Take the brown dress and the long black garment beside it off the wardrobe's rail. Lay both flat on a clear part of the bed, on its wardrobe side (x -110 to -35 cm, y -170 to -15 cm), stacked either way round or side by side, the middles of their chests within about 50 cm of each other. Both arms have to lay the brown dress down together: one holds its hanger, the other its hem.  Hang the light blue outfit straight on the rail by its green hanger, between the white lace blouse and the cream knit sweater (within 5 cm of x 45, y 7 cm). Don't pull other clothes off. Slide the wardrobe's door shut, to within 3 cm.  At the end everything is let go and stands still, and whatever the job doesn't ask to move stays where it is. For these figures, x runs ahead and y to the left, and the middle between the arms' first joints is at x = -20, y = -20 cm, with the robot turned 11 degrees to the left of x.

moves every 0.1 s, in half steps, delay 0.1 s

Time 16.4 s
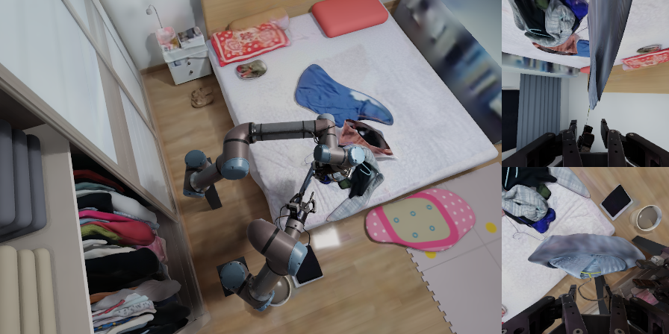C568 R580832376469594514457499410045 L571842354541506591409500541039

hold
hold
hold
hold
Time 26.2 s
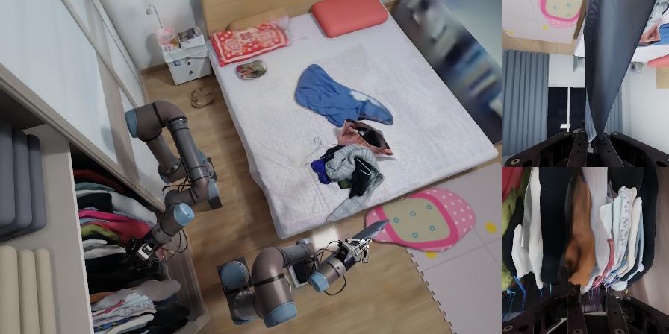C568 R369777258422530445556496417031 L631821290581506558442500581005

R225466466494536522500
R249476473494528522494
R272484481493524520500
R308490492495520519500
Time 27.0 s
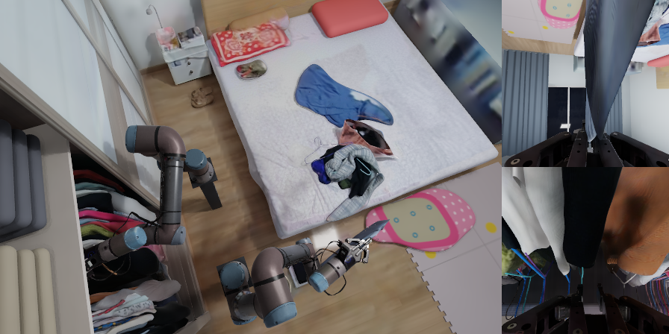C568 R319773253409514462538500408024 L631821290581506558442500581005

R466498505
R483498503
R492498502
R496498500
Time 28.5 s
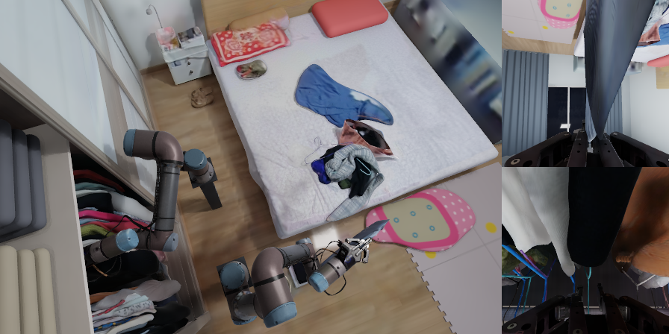C568 R311773253408512463537500407024 L631821290581506558442500581005

R413504471
R409506468
R420506471
R428508474
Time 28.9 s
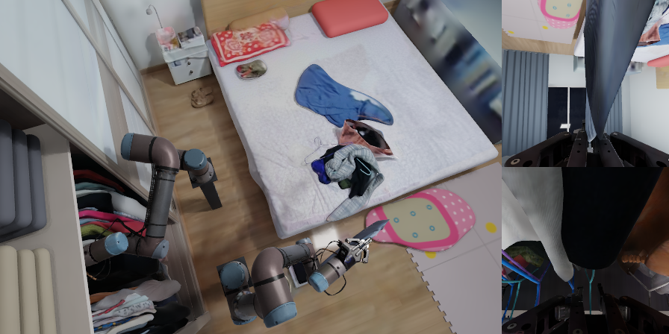C568 R300773249408512463537500407024 L631821290581506558442500581005

R445506480
R460506486
R475504491
R485502494
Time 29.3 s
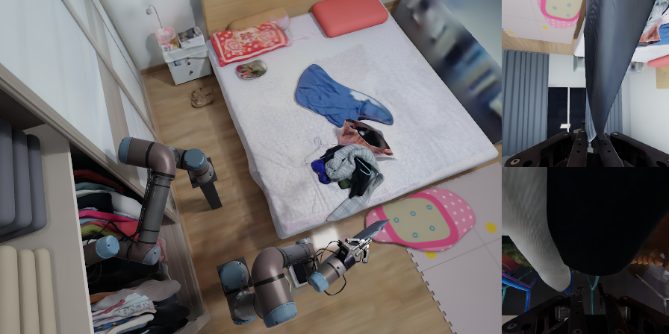C568 R294774247408512463537500407024 L631821290581506558442500581005

R494502497
hold
hold
hold
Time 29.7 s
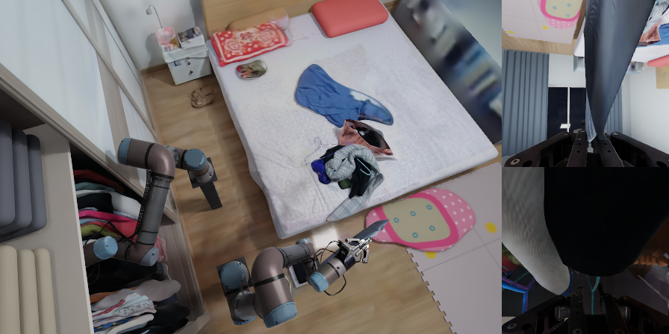C568 R293774246408512463537500407024 L631821290581506558442500581005

R500500500500500500476
R500500500500500500476
R500500500500500500476
hold
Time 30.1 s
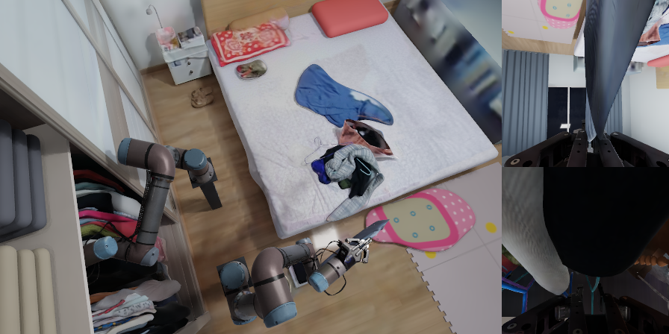C568 R293774246408512463537500407020 L631821290581506558442500581005

R500500500500500500484
R500500500500500500494
R500500500500500500495
R500500500500500500495
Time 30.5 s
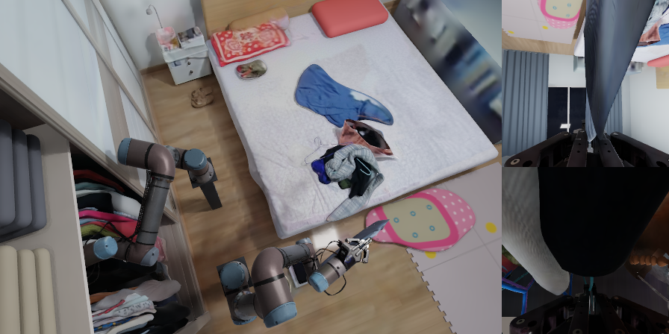C568 R293774246408512463537500407005 L631821290581506558442500581005

hold
hold
hold
hold
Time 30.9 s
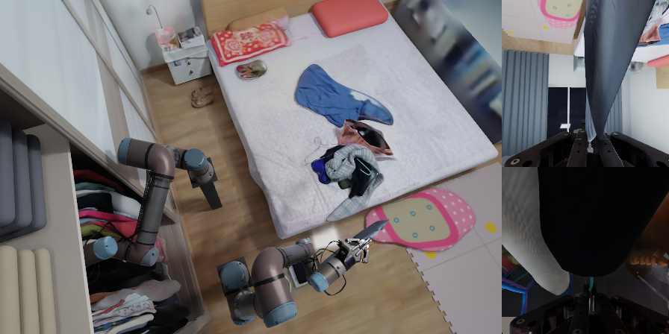C568 R293774246408512463537500407005 L631821290581506558442500581005

hold
hold
hold
hold
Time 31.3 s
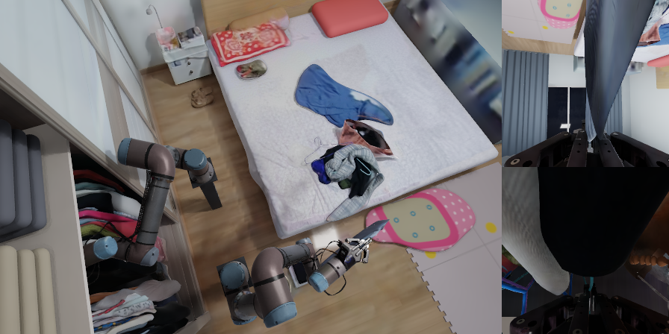C568 R293774246408512463537500407005 L631821290581506558442500581005

R500496500
R501492502
R504480503
R505468502
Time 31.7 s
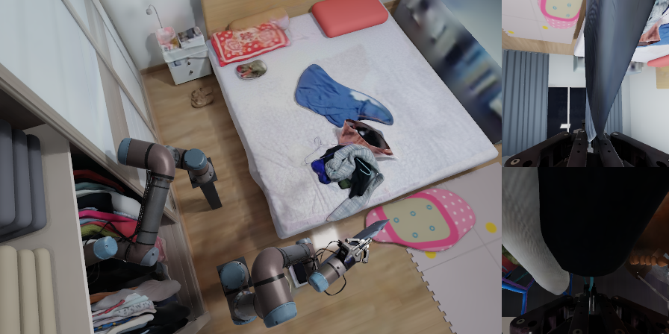C568 R293774246408513463537500407005 L631821290581506558442500581005

R513454507
R521444509
R544452517
R564462524
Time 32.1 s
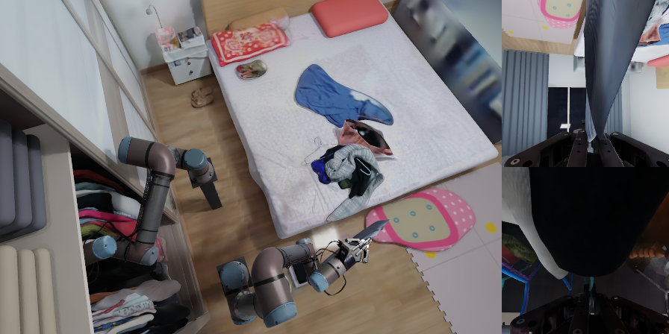C568 R295769247408513463537500407004 L631821290581506558442500581005

R573472528
R574484530
R562490525
R547494519
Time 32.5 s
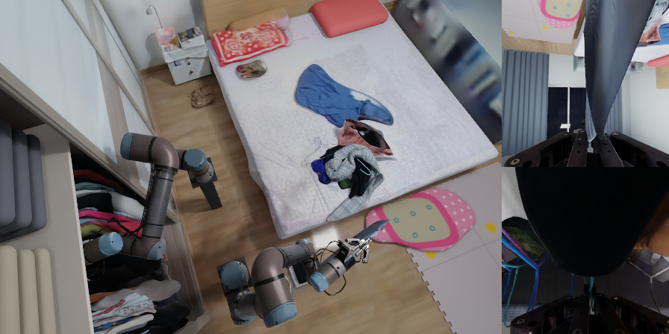C568 R303766250408512463537500407004 L631821290581506558442500581005

R531496515
R518496508
R510498506
R506498503
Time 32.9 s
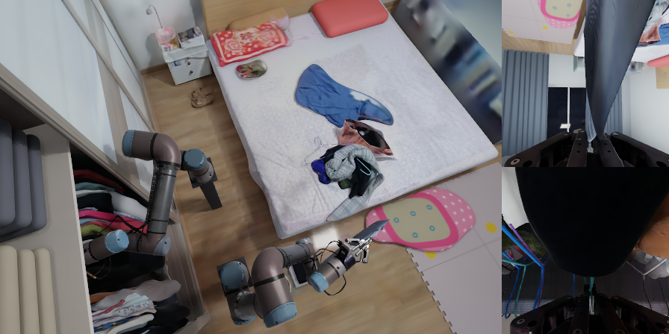C568 R307766251408512463537500407004 L631821290581506558442500581005

R504498503
R504498503
hold
hold
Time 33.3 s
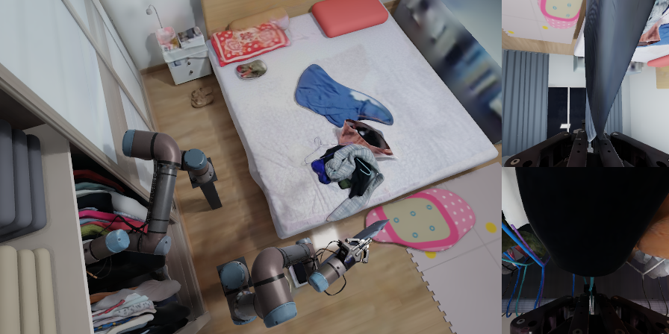C568 R307766251408512463537500407004 L631821290581506558442500581005

hold
R509500504
R521500509
R555502520
R584502531
R626504546502498499496
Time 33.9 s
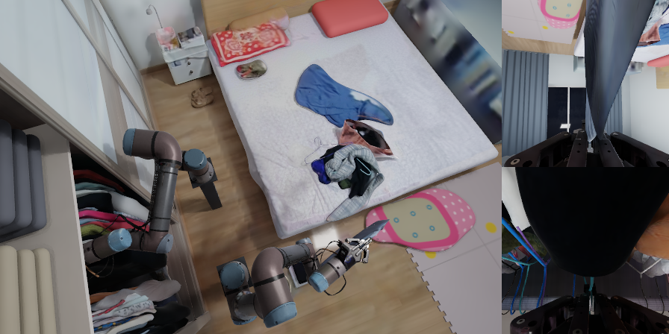C568 R311766253408512463537500407004 L631821290581506558442500581005

R662504561
R688504570
R702504575501496497496
R694504573
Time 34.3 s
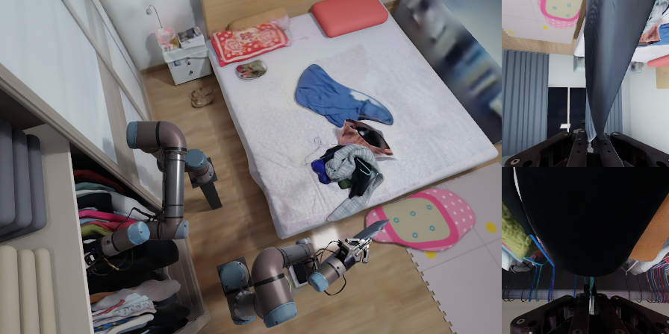C568 R331766260408513463538500407004 L631821290581506558442500581005

R683504570
R660504562
R641506556500496500496
R622506551
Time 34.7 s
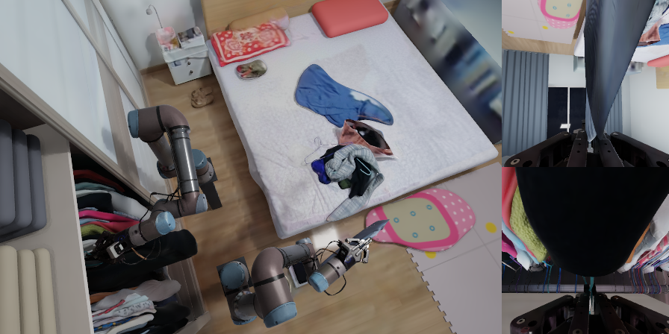C568 R351766267409515462538499408004 L631821290581506558442500581005

R612506550500494500496
R611508551500494500496
R613506556500492500496
R626510565501490497496
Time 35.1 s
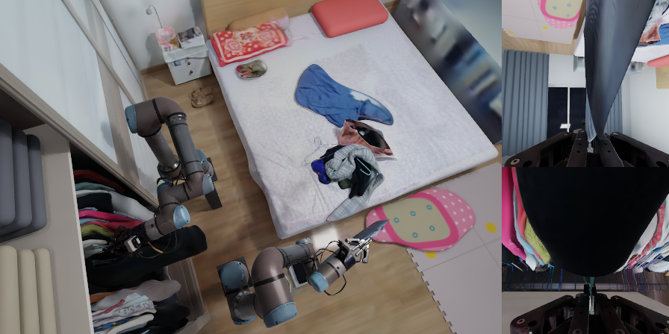C568 R363768272409515460540500408004 L631821290581506558442500581005

R640512578503488496496
R667516595503484496496
R692520611503482494496
R717520631503478494496
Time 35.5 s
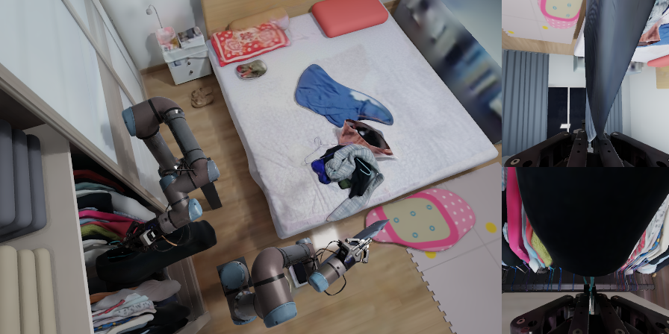C568 R376770277411517457544500410004 L631821290581506558442500581005

R737518647503474494496
R745514661504470495496
R740510668503468496496
R725506666501464497496
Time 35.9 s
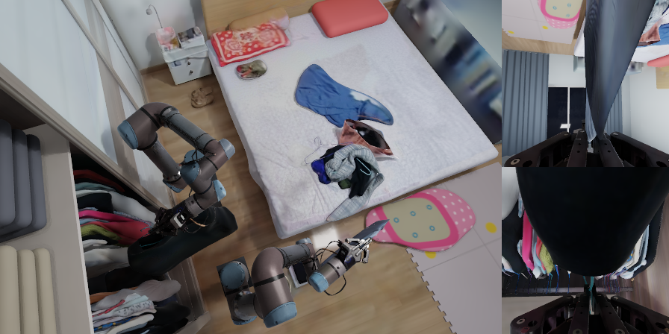C568 R404774291417522448553500415004 L631821290581506558442500581005

R714504662501462497496
R710506660501456497496
R708508659503454498496
R709508658503448498496
